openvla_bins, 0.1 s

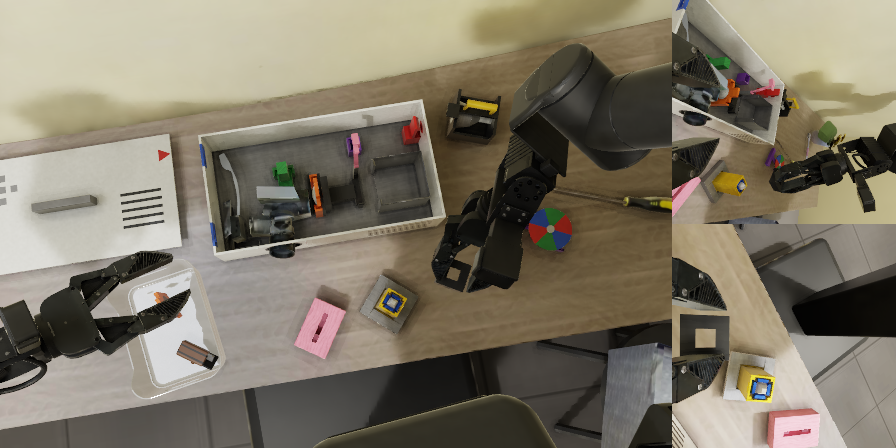R 172 76 855, -18 60 78, -94 -35 6, 41. L -209 70 757, 82 -39 42, 48 86 -15, 48. Camera 990, 0 -17 -99

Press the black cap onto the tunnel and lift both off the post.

125 128 129 128 127 129 0 128 128 128 128 128 128 114
